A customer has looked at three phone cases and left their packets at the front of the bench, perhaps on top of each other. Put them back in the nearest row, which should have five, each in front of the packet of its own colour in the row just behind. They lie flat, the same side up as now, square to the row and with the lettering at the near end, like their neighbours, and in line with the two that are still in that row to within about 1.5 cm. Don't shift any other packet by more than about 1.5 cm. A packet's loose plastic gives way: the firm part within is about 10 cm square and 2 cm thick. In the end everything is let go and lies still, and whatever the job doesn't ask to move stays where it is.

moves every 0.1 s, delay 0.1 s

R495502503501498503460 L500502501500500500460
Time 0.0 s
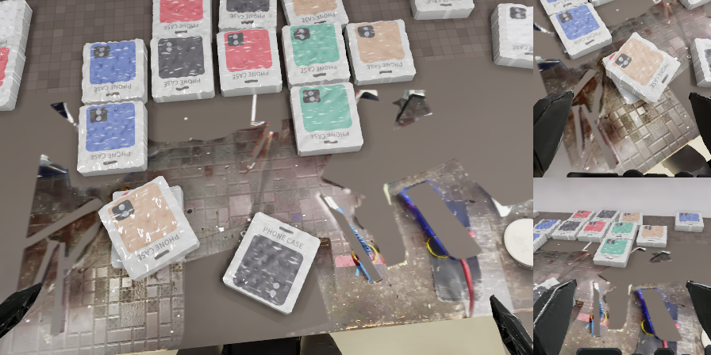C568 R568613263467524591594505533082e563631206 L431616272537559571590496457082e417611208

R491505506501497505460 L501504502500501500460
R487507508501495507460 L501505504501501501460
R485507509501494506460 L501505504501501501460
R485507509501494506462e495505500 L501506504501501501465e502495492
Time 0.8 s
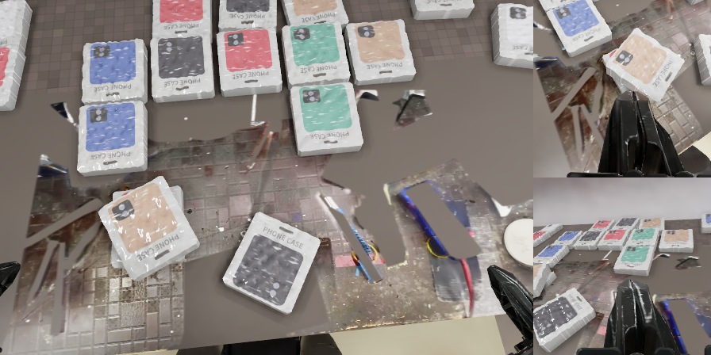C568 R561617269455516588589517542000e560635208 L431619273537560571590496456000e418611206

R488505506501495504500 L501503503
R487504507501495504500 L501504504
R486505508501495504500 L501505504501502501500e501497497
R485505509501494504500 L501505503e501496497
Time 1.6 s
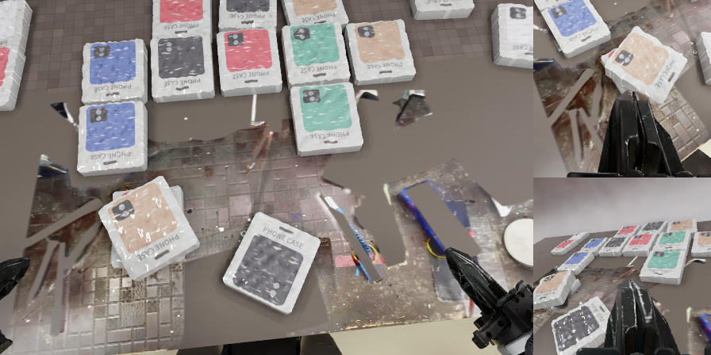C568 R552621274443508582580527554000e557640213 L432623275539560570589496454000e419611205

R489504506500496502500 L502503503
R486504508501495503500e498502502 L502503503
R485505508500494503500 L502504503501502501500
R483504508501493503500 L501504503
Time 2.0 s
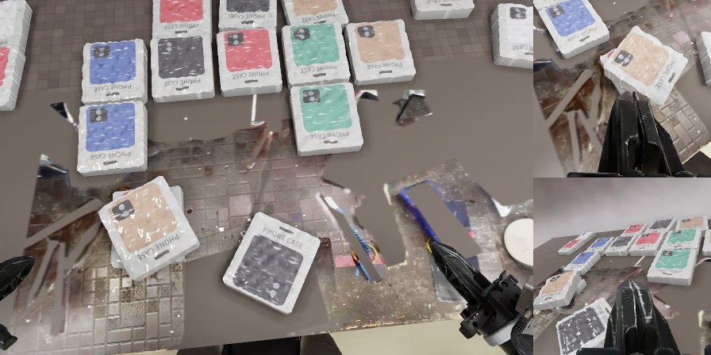C568 R549623277440507579577530556000e556640214 L432624276540560570588495454000e419612205

R483504508501493503500 L501504504
R485504507501494503500 L501503503502501502500
R486504507500495502500 L501503503
R485504507500495502500 L501504503
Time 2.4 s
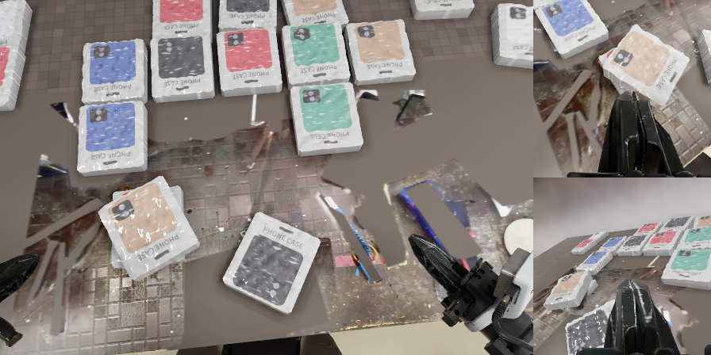C568 R543625279433504574571533562000e555641216 L433626277540559570588496453000e419612205

R484503507500494501500 L501504504501502501500
R484504507500494501500 L501504504
R484504507501494501500 L501504504
R484504507501494501500 L501503504
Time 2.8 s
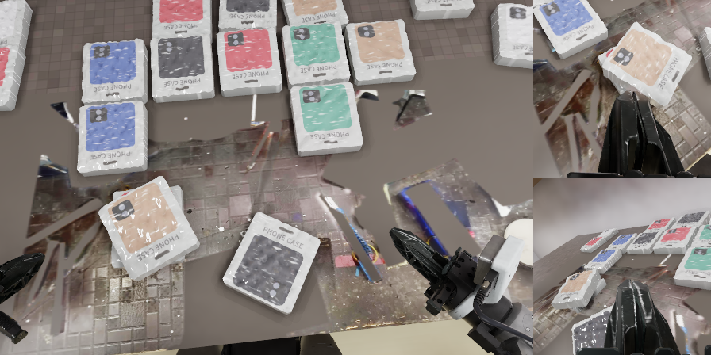C568 R539627282429504570567535566000e554642218 L433628278541559569587496451000e419613205

R483503507501493501500 L501503503502501502500
R487502506501495501500 L500502503
R487502505500495501500 L500502503
R485502505500495500500 L501502503
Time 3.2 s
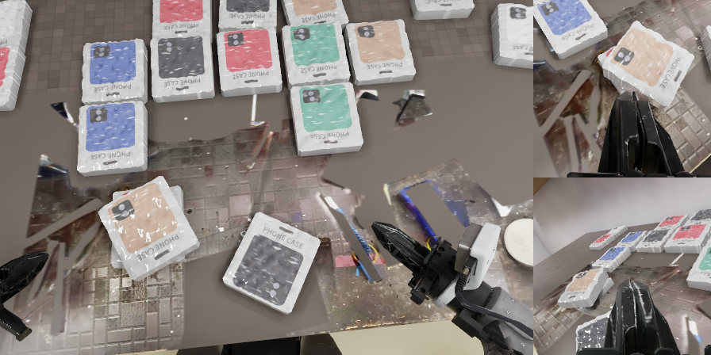C568 R534629284424503565561537570000e553643220 L433630278541559569587496451000e419614206

R483502506501494500500 L502503503501502501500
R483503506501493500500 L502503503
R483503506501493500500 L501503504
R483503506501493500500 L501503504502502502500
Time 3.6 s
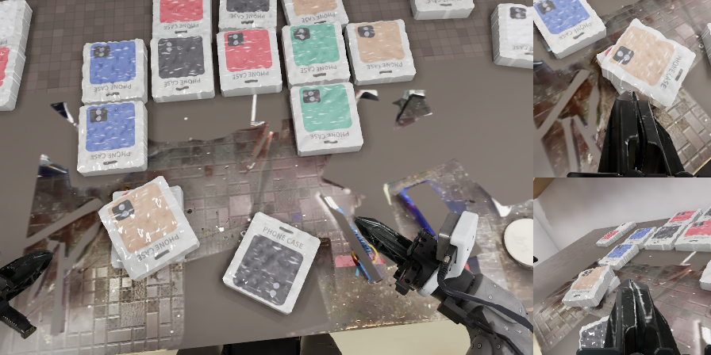C568 R529630286420503561557538573000e553643222 L434632279542559569587496450000e419614206

R482503505501493500500 L501503504502502502500
R485501504501494500500 L501502503
R485501504501494499500 L501502503
R484501504501494498500 L501502503
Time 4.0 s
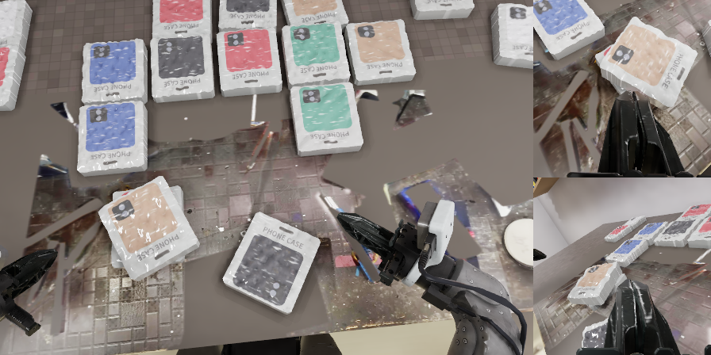C568 R524632288416503555552539576000e552644225 L434633280543559568586497449000e419615206

R482502505501494498500 L502503504
R482502505501494498500 L502503504502501501500
R482502505501493498500 L501503504
R482502505501493498500 L501503503
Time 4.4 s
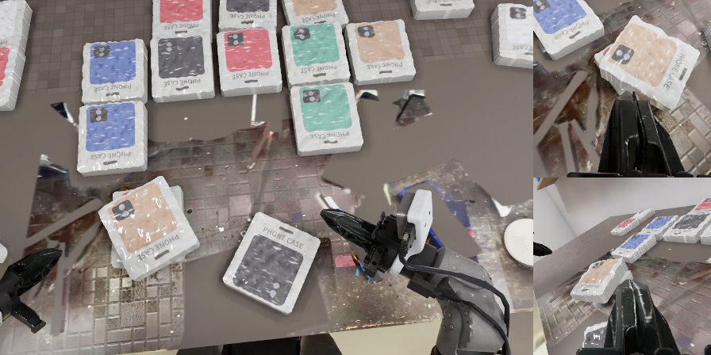C568 R519634290413506548547539579000e552644229 L435635281543559568585497448000e419616207

R482502505502493498500 L501503503502502501500
R487501503502495499500 L501502503
R486500502502495499500 L501501503
R484500503502494498500 L502502503
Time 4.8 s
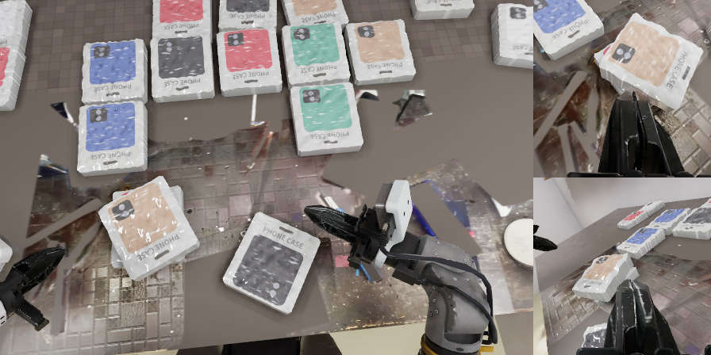C568 R515636291410508544543539582000e551643232 L435637281544559568585498447000e419616207

R482500504502493497500 L502502503
R482502504502493497500 L502503504502502501500
R482502503502493497500 L502503504502502501500
R482502503502493497500 L502503504502502501500
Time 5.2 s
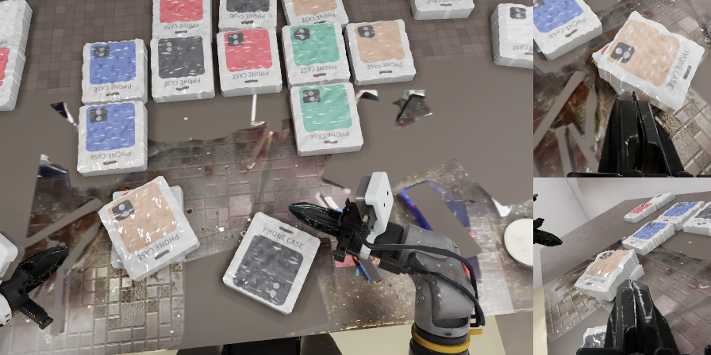C568 R510638293408511537538538584000e551643235 L436639282544559568585498447000e419617207

R483500503502494497500 L502502503
R483500503503494497500 L502502503
R483501503503494496500 L502502503502502501500
R482501503503493496500 L502502503502502501500
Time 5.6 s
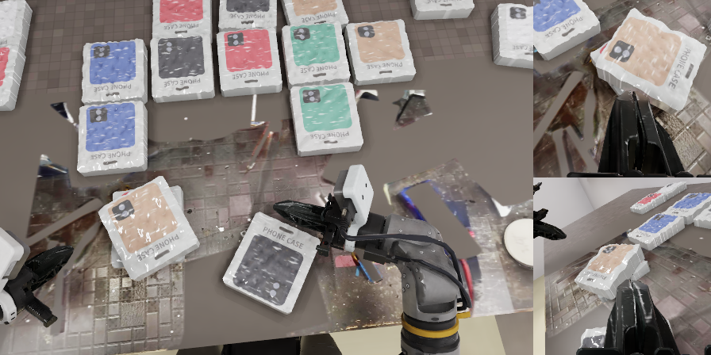C568 R504640294406515530534536587000e550642239 L436641283545559567584498445000e419617208

R482501503503493496500 L502502504502502501500
R482501503503493496500 L503502504502502501500
R482501503503493496500 L503503503502502501500
R481501503503493495500 L503503503502502501500
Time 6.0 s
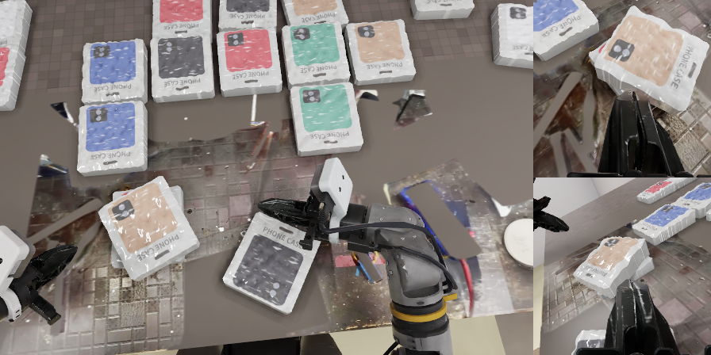C568 R500642295405520524530534589000e549641243 L437642283546558567583498444000e419618208

R481502503504493495500 L503503504502502501500
R482502503504493495500 L503502504502502501500
R482502503504493495500 L503502504502502501500
R482501502504493495500 L503502504502502501500
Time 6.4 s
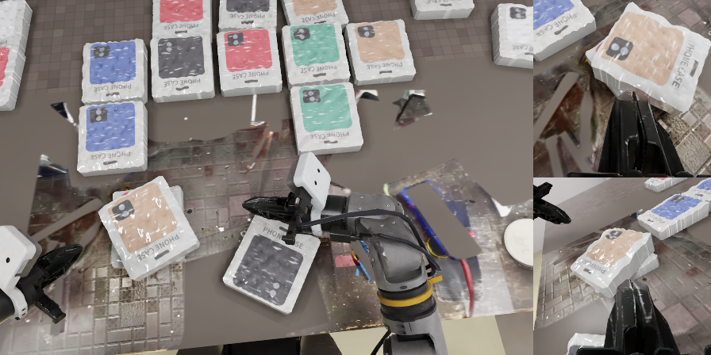C568 R494644296405526518526531592000e547640247 L437644284547558566582498443000e419619209

R485499502504495496500 L502501503502502501500
R486499502504495496500 L502501503502502501500
R484500503505494495500 L503502503503502501500
R482501504506493494500 L504502504503502500500
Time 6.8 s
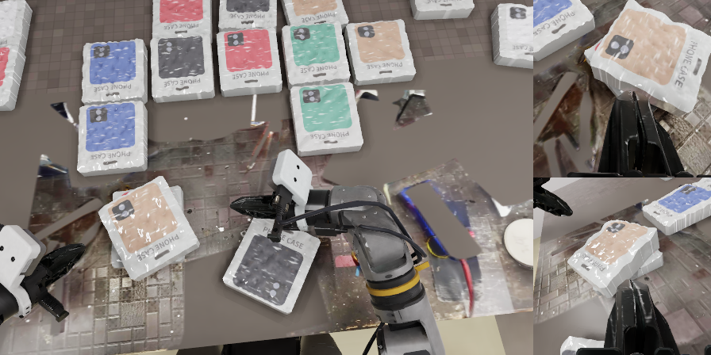C568 R490647297406533512522527594000e545638251 L438646284548558566582498442000e419620209

R482501503506493493500 L504503504502502500500
R484500503505494494500 L503502503502503501500
R484501503505494494500 L503502503502503501500
R484501504506494494500 L504501503503503501500
